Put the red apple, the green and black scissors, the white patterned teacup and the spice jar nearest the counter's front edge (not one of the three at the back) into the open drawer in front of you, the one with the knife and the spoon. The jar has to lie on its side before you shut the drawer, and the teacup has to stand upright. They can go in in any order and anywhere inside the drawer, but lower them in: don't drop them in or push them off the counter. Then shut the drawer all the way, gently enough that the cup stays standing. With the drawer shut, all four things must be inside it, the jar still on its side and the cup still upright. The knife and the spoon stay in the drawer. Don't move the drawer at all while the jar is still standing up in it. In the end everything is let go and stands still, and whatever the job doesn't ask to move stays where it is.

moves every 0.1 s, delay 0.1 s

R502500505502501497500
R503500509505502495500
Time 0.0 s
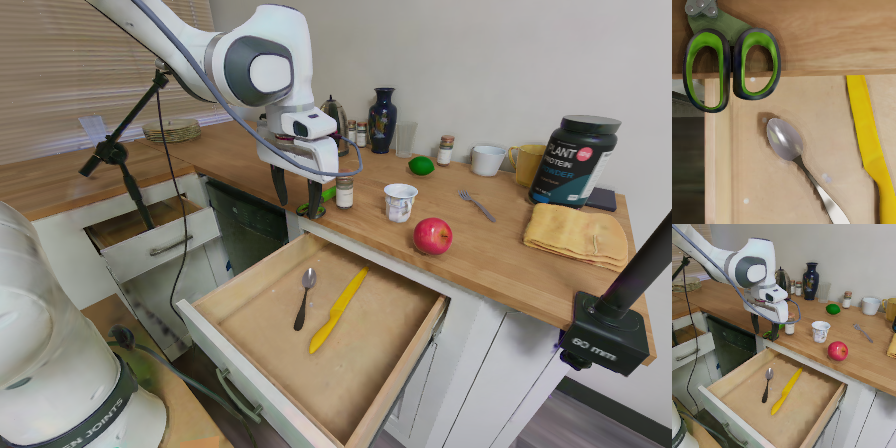C532 R477572384498600504577504436080e413458295

R508500521511504488500
R510501529516506483500
R512500536520508477500
R513499538522509474500
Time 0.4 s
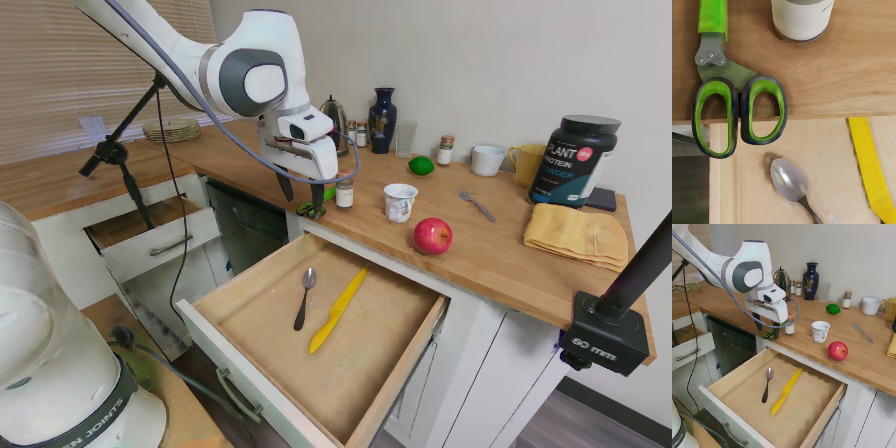C532 R480573392510598515575503434080e412459296

R514498538523509473500
R514499538524509474500
R513501534521508478500
R512502531519507481500e455519572
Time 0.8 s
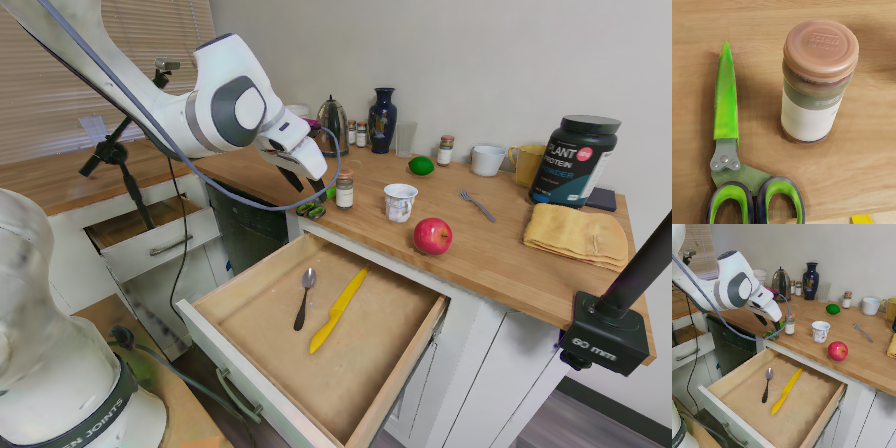C532 R484572403537586534570498428080e408459302

R511502526516506485500e452522570
R510502520513505486500e450526566
R509503511508504489500e456523552
R508504502504504491500e465519537
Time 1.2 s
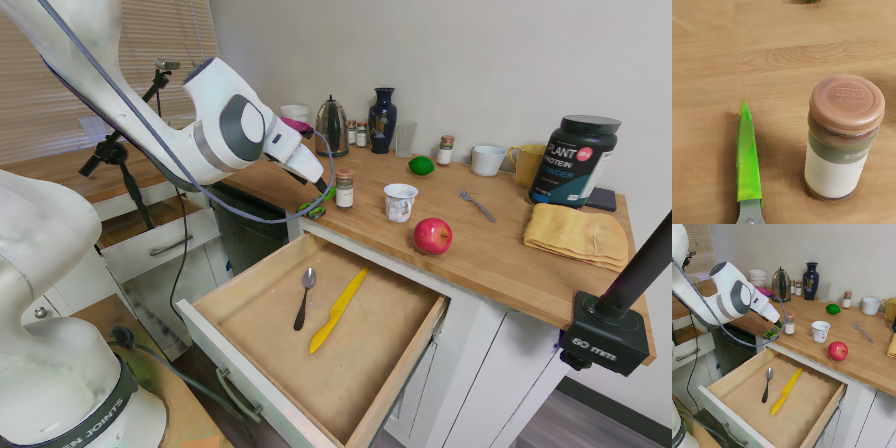C532 R485571411546577545568502426080e402461314

R507501496501504494500
R506497497500502495500
R504496499501502497500
R503497499
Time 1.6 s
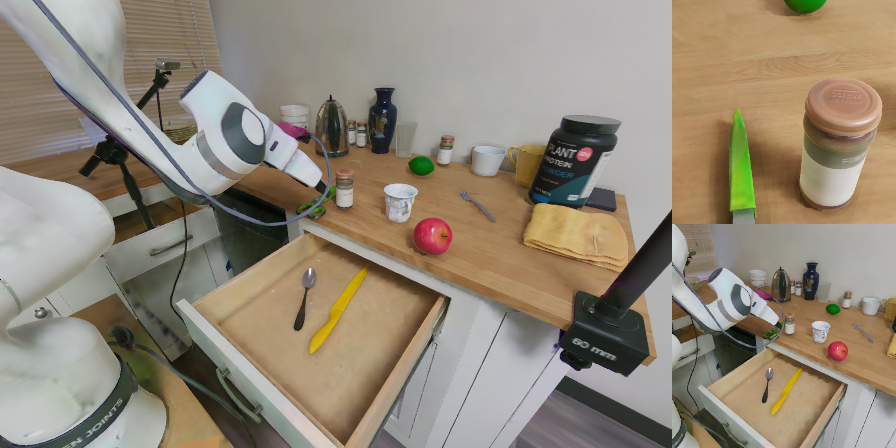C532 R487573412552573545566500425080e395465322

R503497499
R503497500
R503497500
R503497500
R503497500
R503497500
R502497500
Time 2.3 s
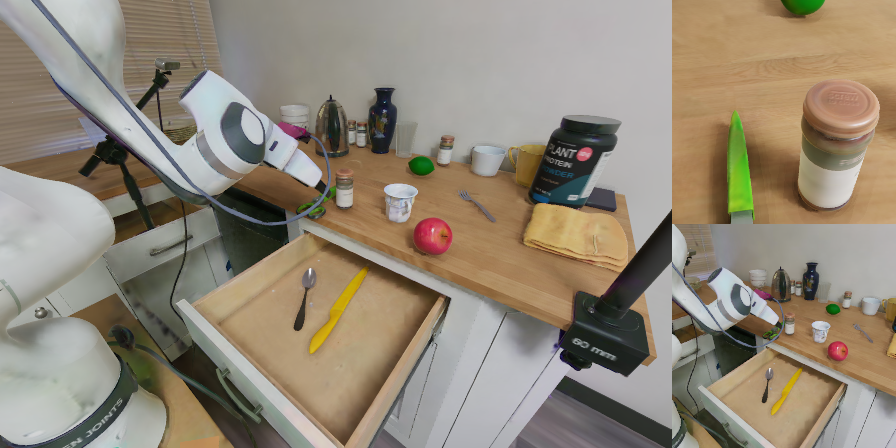C532 R487572412552572545565500424080e395465322

R501498500
hold
hold
hold
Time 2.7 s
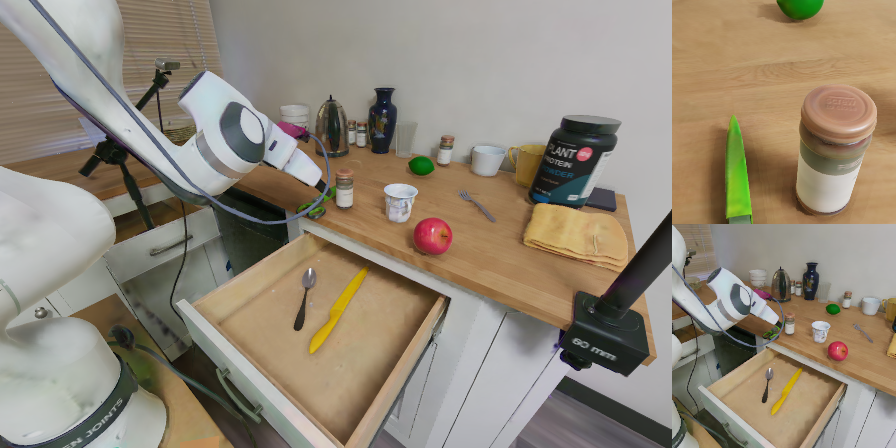C532 R487572412553572545565500424080e393466323

hold
hold
hold
R506501504
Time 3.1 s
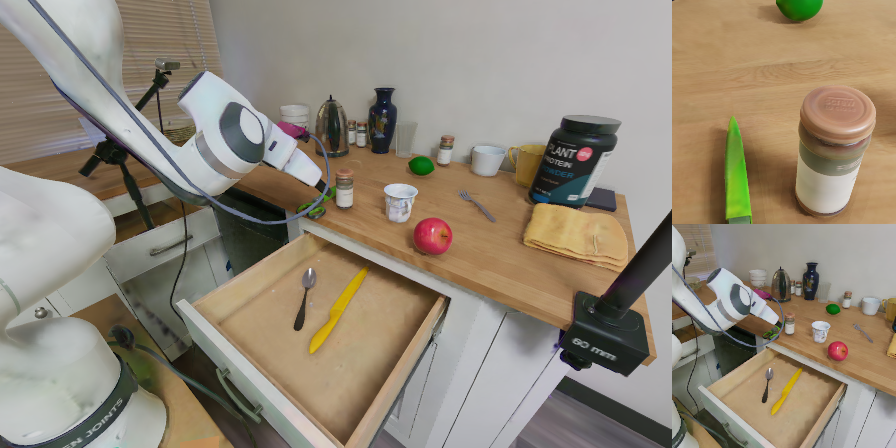C532 R487572412553571545565500424080e393466323

R512501509
R525503520
R537503531
R540507536
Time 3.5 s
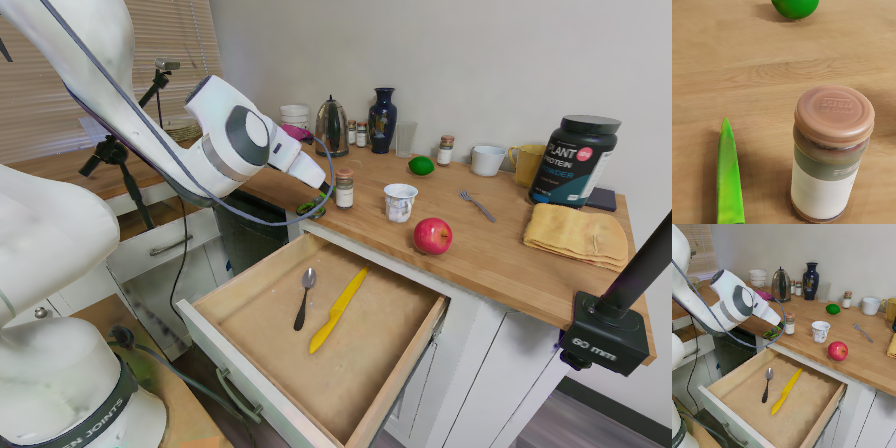C532 R491574413554571544564499423080e396467327

R539510537
R530510532
R523508527
R517504523501497499500
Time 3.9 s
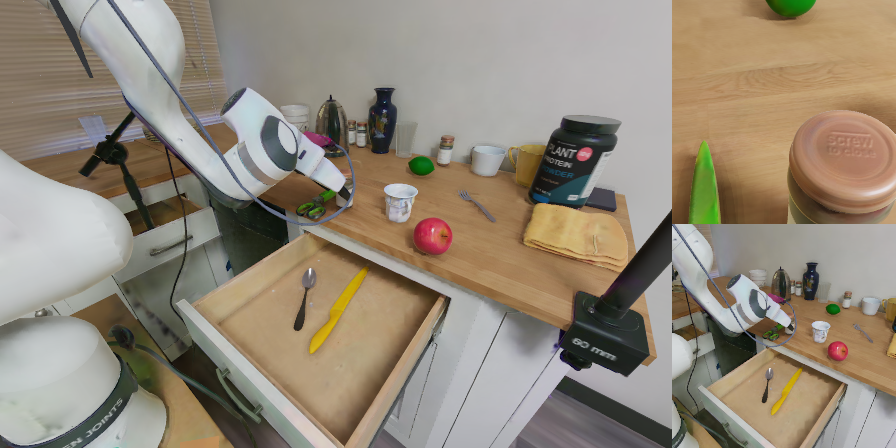C532 R501580420554572543563500422080e405471339

R514502520501497498500
R510497517500497498500
R508494514500498497500
R506491512501498497500
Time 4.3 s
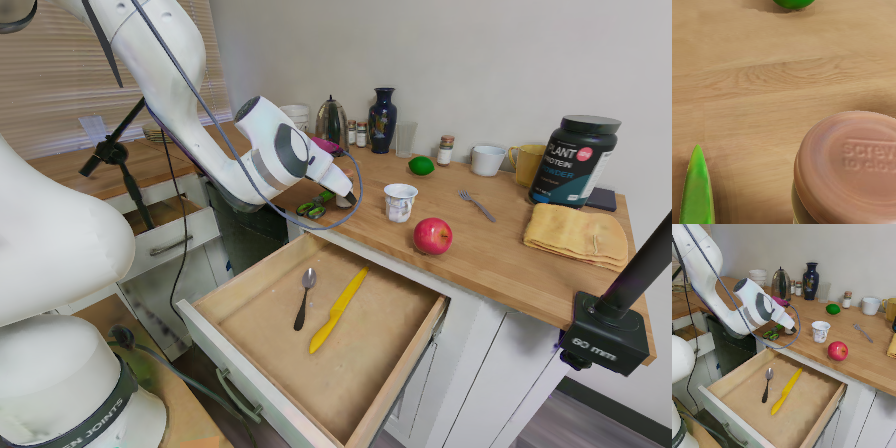C532 R504584423553573544563501422080e409473343

R505489511501498498500
R504489510501498498500
R505489510
R505488510
R505488510
R504488510
R504489510
R504489510
R504489510
R504489510
R505489509
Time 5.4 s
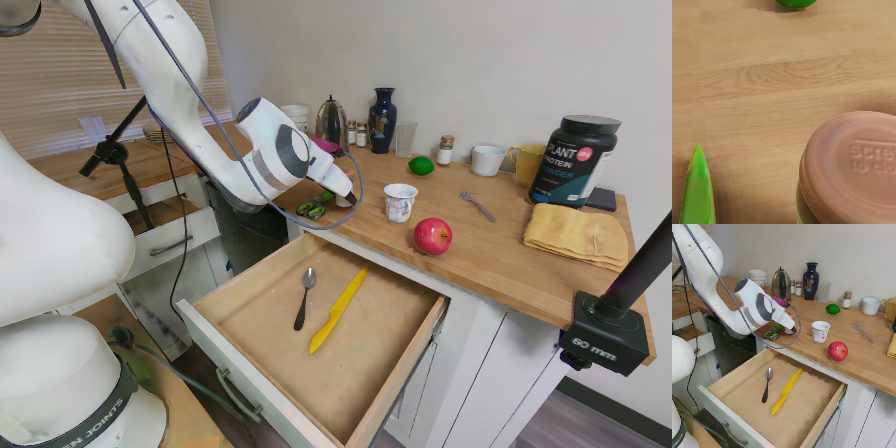C532 R504584424553572544564500423080e409474343

R504490508
R503493505
R502495503
R502496502
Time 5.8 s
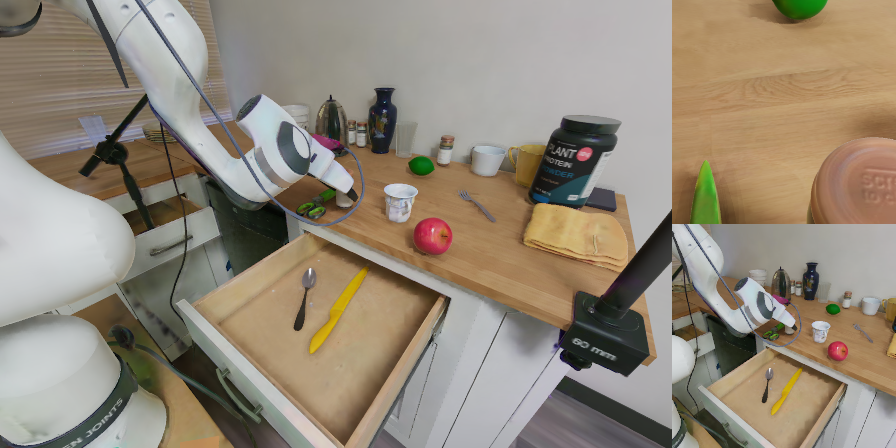C532 R505582426553571545564501423080e409474343

R502496501
R502497501
R502497501
R501497501
R501497502
R501497502
R501497502
R501497502499499499491
R501497502499499499491
R501497501499499499482
R501497501499499499482
